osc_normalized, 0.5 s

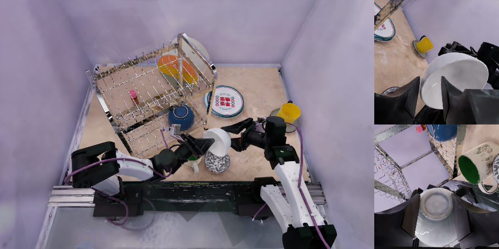R 198 -150 218, 55 71 -43, -47 -16 -87, 52. L 179 -79 209, 72 -69 11, -45 -34 82, 35. Camera -172 8 955, 49 0 -87, 0 -100 0

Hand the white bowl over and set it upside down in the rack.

[0.001, -0.003, -0.008, 0.000, 0.000, 0.000, 0.75, -0.266, 0.279, 0.027, 0.054, -0.096, 0.026, 0.19]
